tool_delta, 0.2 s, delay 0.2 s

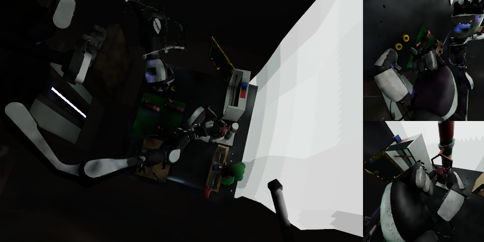R 152 1076 253, 88 41 -23, -25 0 -97, 30, tips 19 100 73, 20 45 78, 16 74 8, 35 72 0, 52 73 -14. L -68 1115 480, 0 100 1, 5 1 -100, 39, tips 33 -101 70, 30 -35 71, 21 -72 11, 36 -69 -3, 50 -67 -14. Camera 1162, 0 97 26, 100 0 0

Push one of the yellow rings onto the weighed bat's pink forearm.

R498501500500499500507t500500500i500501500 L503502514499501500497t500500500i500500500
